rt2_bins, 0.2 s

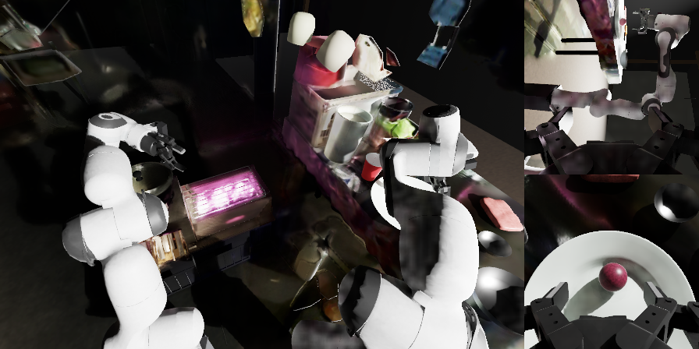R 430 -586 530, 2 -45 -89, -100 0 -2, 85. L 480 277 546, -37 -91 -20, -7 -19 98, 85. Camera -129 -28 1114, 71 3 -71, 6 -100 3

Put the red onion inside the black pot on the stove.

0 129 132 126 129 129 120 0 128 128 128 128 128 128 0
